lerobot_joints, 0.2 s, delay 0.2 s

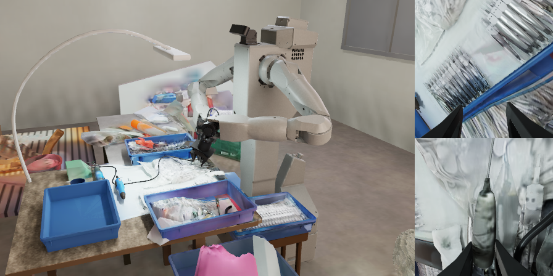R joints -44 -49 89 121 -126 -2 -51, 357 -10 56, 22 40 -89, -8 -90 -43, 20. L joints 13 69 -27 -115 -15 -12 67, 473 293 192, 16 -38 -91, -70 61 -37, 42. Camera 956 1765 876, -32 -88 -34, -94 34 0
{"right_j1.pos": -44.2, "right_j2.pos": -48.9, "right_j3.pos": 89.2, "right_j4.pos": 120.8, "right_j5.pos": -126.1, "right_j6.pos": -1.5, "right_j7.pos": -51.4, "right_grip.pos": 22, "left_j1.pos": 13.4, "left_j2.pos": 69.1, "left_j3.pos": -27.2, "left_j4.pos": -115.1, "left_j5.pos": -15.2, "left_j6.pos": -12.4, "left_j7.pos": 67.1, "left_grip.pos": 47}

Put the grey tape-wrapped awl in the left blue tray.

{"right_j1.pos": -44.9, "right_j2.pos": -48.8, "right_j3.pos": 89.0, "right_j4.pos": 120.4, "right_j5.pos": -125.9, "right_j6.pos": -3.7, "right_j7.pos": -49.4, "right_grip.pos": 0, "left_j1.pos": 13.2, "left_j2.pos": 68.7, "left_j3.pos": -27.3, "left_j4.pos": -115.7, "left_j5.pos": -16.7, "left_j6.pos": -12.9, "left_j7.pos": 65.7, "left_grip.pos": 48}
